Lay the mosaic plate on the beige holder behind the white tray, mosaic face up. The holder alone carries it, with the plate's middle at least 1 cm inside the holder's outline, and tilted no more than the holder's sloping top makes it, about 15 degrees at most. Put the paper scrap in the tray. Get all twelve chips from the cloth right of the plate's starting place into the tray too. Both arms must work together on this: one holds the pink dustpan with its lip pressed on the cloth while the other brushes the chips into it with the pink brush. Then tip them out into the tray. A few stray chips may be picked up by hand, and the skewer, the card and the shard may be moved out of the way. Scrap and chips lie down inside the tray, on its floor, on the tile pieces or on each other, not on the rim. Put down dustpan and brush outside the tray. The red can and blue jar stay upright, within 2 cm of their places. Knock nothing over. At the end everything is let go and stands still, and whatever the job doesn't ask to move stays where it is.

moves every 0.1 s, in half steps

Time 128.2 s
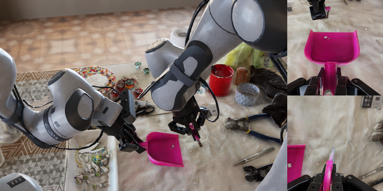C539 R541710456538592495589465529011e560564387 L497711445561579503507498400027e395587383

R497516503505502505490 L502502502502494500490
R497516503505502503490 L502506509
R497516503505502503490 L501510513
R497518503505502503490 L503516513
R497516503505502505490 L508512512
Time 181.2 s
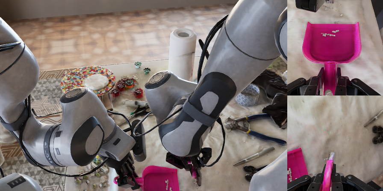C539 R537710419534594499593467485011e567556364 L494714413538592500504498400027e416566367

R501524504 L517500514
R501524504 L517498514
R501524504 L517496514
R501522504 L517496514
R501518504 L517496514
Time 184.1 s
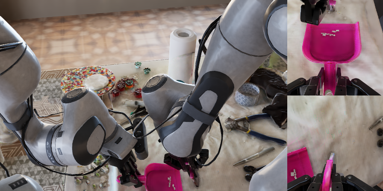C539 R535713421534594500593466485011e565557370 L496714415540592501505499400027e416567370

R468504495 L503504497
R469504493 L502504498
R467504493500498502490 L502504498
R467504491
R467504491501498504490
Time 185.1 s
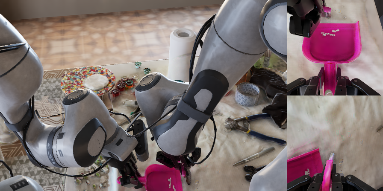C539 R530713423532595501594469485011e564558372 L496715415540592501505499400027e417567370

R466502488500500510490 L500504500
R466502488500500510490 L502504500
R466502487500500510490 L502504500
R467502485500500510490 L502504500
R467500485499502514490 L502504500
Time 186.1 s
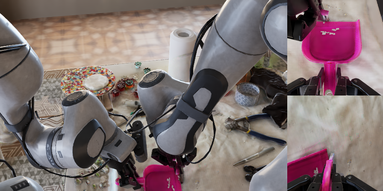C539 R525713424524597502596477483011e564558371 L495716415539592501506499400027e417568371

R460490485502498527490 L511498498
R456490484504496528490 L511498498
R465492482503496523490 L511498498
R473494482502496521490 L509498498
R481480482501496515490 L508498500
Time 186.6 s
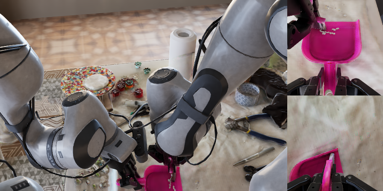C539 R520712425511599504598490483011e565557369 L495716415540592501505499400027e417568372

R488466481500496508490 L506498501
R498448481
R506430483502496498490 L493498503
R524438476502496492490 L485500503
R534452466501496486490 L484500501
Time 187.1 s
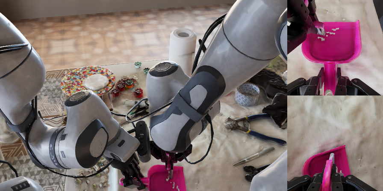C539 R518707424510599504598491483011e567556363 L498716415541591500504498400027e417569373

R548474447498496479490 L484500501
R558490433496496472490 L485500501
R550492441499498477490 L488500499
R548492447501498478490 L491502496
R547490453501500478490 L493502494
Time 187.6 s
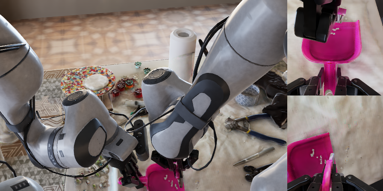C539 R525708416521598500597479485011e567555359 L496716416541591501506498400027e416569372

R549490455501500478490 L495502493
R541488462502500480490 L495500495
R536488467504498482490 L496500499
R533486470503498484490
R533486472503498486490
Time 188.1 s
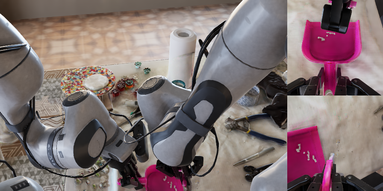C539 R529709410530595499594470485011e567556358 L496716415540592501505499400027e417568372

R530486476503498486490
R526490483504498491490
R521496486504498493490
R517500489504498493490
R514500491503500495490
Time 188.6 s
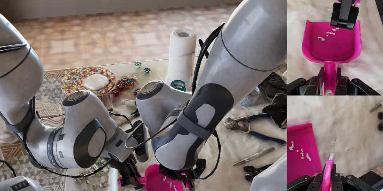C539 R532710409533594499593467485011e567556358 L496716415540592501505499400027e417568371

R510498490
R510496492
R510496492
R510496494
R510496494
R510494494
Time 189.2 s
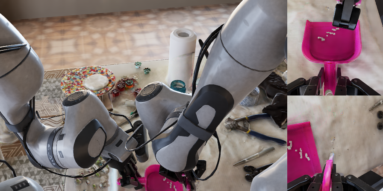C539 R532710408534594499593467485011e566556358 L496716415540592501505499400027e417568371

R507494495
R506492499
R506492501
R505492503
R505494503
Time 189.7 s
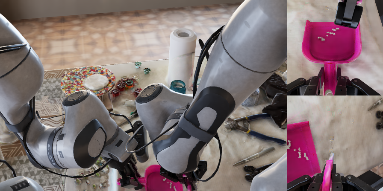C539 R533710408534594500593466485011e567556357 L496716415540592501505499400027e417568371

R502496500
hold
hold
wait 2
R498508498502498500490 L502494500
R500514498 L502488500
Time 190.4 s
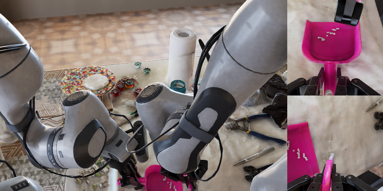C539 R533709408535594501593466485011e567555356 L496716415540592501505499400027e417568371

R500514500 L502486500
R497518503 L500484502500500502490
R495520505 L496484501
R491524504 L495486503501500506490
R489526502 L493490505500500508490
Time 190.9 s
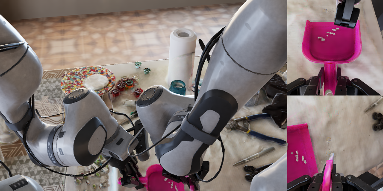C539 R534710408536593502592464485011e566556357 L496715414540592499503498400027e416567370

R487530501 L493496505501498506490
R488530499 L493500505501498506490
R488526499 L495500503
R486522499 L497500503
R485520501 L497498503
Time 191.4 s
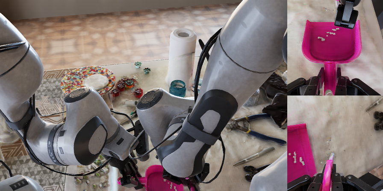C539 R535712408537593502592464485011e566556359 L496715414539592499503498400027e417567370

R485518501 L497498505
R485516503 L497496505
R488514499 L497496505
R492510500 L497498505
R494506501 L497498503
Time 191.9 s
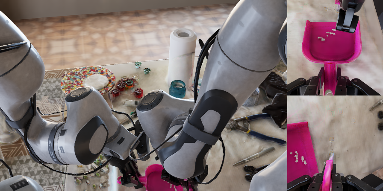C539 R534713408535594502593466485011e565556361 L496715415538593500504498400027e418566369

R494504501
R494504501
R494504501
R494504501
R494504501
R494504501
R494504501
R494504501
R494504501
R491504502
R489504502502500500490 L500502498
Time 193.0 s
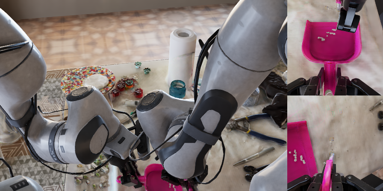C539 R534713408535594502593466485011e565556361 L495714415537593500504499400027e419566369

R485504503 L500504498
R481504502502500502490 L502504498
R477504501499500504490 L502504498
R475504501499500506490 L505504497
R473504500498500508490 L507504497
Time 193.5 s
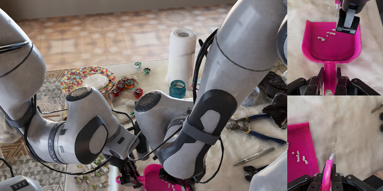C539 R532713409534594504593467485011e565556362 L495715415536593500505498400027e419566369

R474502498500502510490 L507506497
R474502498499502512490 L506506499
R472502498499502512490 L506504501
R472502496499502514490 L505502503
R474502496499502514490 L505502503
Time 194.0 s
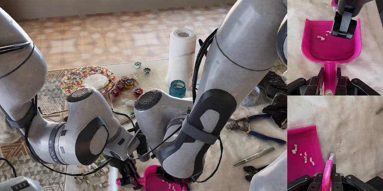C539 R529713410531595505594470485011e565556362 L495716415536593499504497400027e420566369

R475502495499502514490 L505502503
R477502493499500514490 L505502503
R477502493499500516490 L505502503
R479502491499500516490 L503502503
R475500493498500518490 L503500503
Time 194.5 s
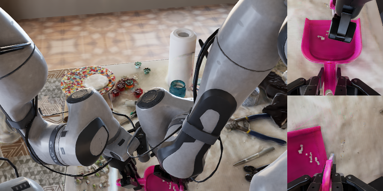C539 R527713410527596505595474484011e565556361 L495716415537593499505497400027e420567370

R471498494500498520490 L503500503
R467496493499498522490 L504498501
R462494494501496525490 L506498499
R460492494503496525490 L506498499
R456492495502496527490 L507498497
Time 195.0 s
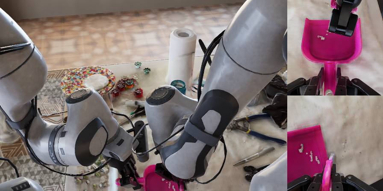C539 R527713411520598505597481482011e566556358 L495717415537593500504498400027e419567370

R452492496504496529490 L507498497
R447490497504494529490 L509498498
R448476495505494526490 L509498496
R450460495504494519490 L511498494
R454440496503494513490 L511498494
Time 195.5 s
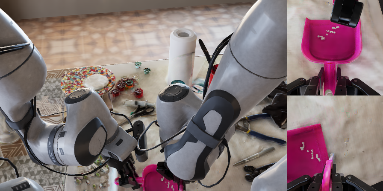C539 R525712410512599505598489482011e569555355 L494717416537593500504499400027e419567371

R457422499505494507490 L514496493
R504424501503494503490 L508498493
R549434498
R574446498 L491500502
R563460491 L489500504
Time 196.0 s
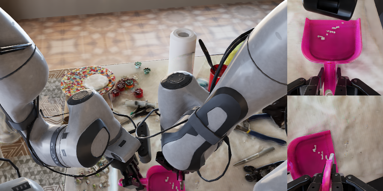C539 R526704412510599507598491482011e575555345 L497716415538592500503499400027e419567371

R556468488 L489500504
R548470484 L489500502
R545472483 L489500502
R538474484 L492500500
R534476487 L494500499
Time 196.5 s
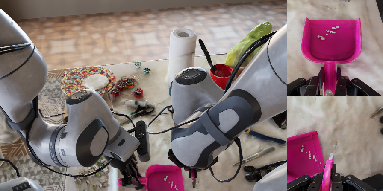C539 R534701412511599506598490482011e578557336 L496716415538592500505498400027e419567371

R533478489 L495500497
R533478491 L497500497
R536478493504494501490e405598314 L497500497
R541476501506494499490e418602331 L497500497
R536476504507494497490
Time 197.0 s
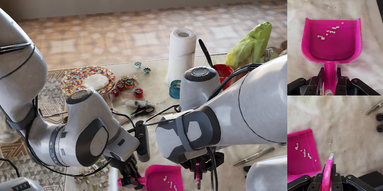C539 R537700410510599504598491482011e565565318 L496716415537593500504498400027e419567371

R524478503506494499490
R512482501504496501490
R505488497
R501490494
R499492494499496504490
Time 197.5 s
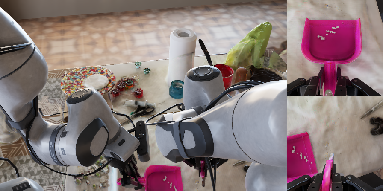C539 R540699411511599507598490482011e562570310 L495716415537593500504498400027e420567371

R501492496
R502492498
R502496500
hold
hold
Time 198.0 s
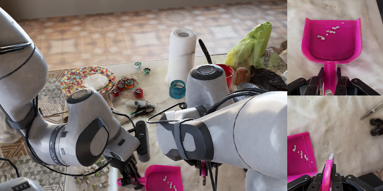C539 R540698411510599507598491484011e562573306 L495716415537593500504498400027e419567370

hold
R497502497
R497502497
R497502497
R497502497
R497502497
R497502497
R497504505499498506490 L490476500501500488490
R497506514500494510490 L479454502501500476490
R500508529500490518490 L460442506500500469490
R506510546501488523490 L446438511501502465490
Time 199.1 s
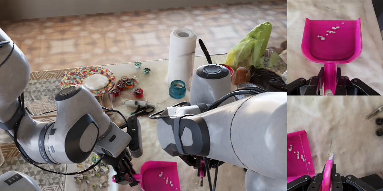C539 R539698411503600506599498487011e560572308 L491711415542591500505498400027e410567365

R511512564504484529490e474448593 L437450515502504470490
R511514572503482533490e492426631 L435460519503506476490
R507516561501486531490 L450470516504508482490
R504522558497488532490 L447478517504508489490
R499522561499486533490 L440482520506510493490
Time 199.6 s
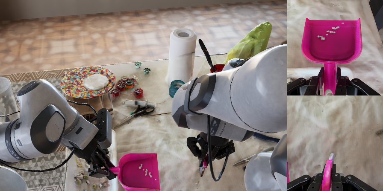C539 R541700421484598507599516498011e558565322 L476707417549587499505496400027e391570355

R495518562499488533490 L438484521505510495490
R498520567499488533490 L429484528505510497490
R499522569499490533490 L423484533505508497490
R502520568500492531490 L429482536507508497490
R501522570500492531490 L426482537507508497490
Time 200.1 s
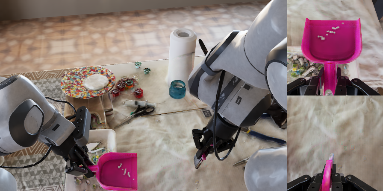C539 R540702430464593505593536506011e563557345 L460707419547588497503496400027e386570346

R503524570500494531490 L425482537507510497490
R502524566500494529490 L429482536507510497490
R502526566498496530490 L425482537507510497490
R500526567497496532490 L420482538506510499490
R501524562498498530490 L431484536507510497490
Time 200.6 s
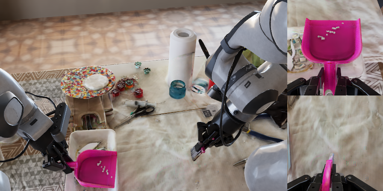C539 R540704439449586503585551510011e571556366 L444706422543590496501495400027e384570340

R502526568497498534490 L429484536507510504490
R500528574496500536490 L427484535507510508490
R501532580496500538490 L429482534507508516490
R505536583494500540490 L430480532507508524490
R506540575494500538490 L436478529507508532490
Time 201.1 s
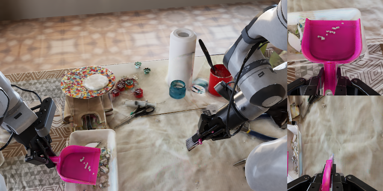C539 R539707451431572501572569509011e582560385 L432704425537593497499497400027e386569337

R510544566493498533490 L442478524506508538490
R512546550495498525490 L455478521503506542490
R510544539496498520490 L463478519503504544490
R509540524495496513490 L478476518503502542490
R509534514496496507490 L488474516503502542490
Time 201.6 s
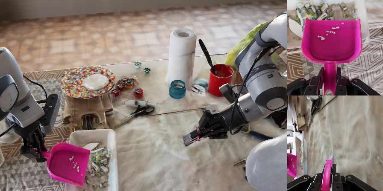C539 R539712459421561501561579507011e592569399 L426700426514599497497498400027e399562336

R511528506497496503490 L501472515504502540490
R512522501 L509468514504502538490
R515516497 L509474516505502524490
R517514498 L510474519506502520490
R517512496 L510472521506502518490
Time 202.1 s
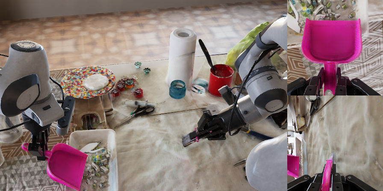C539 R538714460420560500560580507011e594571402 L427697425492600497497496400027e408558336

R517512496 L512470521506502518490
R515510497 L513472523508502512490
R509506498 L515472526506502510490
R504506499 L513470527506502510490
R502506498 L514468528508502512490
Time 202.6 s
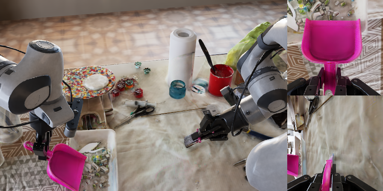C539 R540715460420560499559580508011e594572403 L428695424482598497498496400027e410557336

R502506498 L516466530507502514490
R502506498 L514470532506502510490
R502506498 L511474533505502503490
R502506498 L507478532506502499490
R502506498 L507478532506504499490
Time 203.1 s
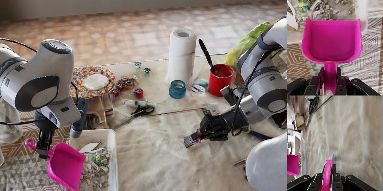C539 R540715460420560499559580508011e595572403 L429694424476597497498497400027e412557336

R502504498 L508478530507504497490
R502504498 L510480531505504497490
R502504498 L511482527505502497490
R502504498 L508488518
R502504498 L509494508
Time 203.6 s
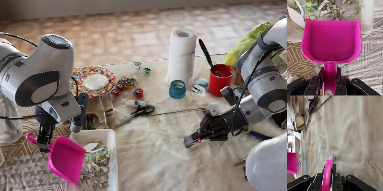C539 R540715460420560499559580507011e595572403 L429691428476597500498500400027e412557336

R502504498 L508498502
R502504498 L509502498
R502504498 L507502497
R502504498 L505502497
R500504498
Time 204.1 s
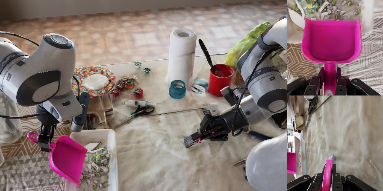C539 R540715460420560499560580507011e595572403 L430691428476597501497500400027e412557336

R500504498
R500504498
hold
hold
hold
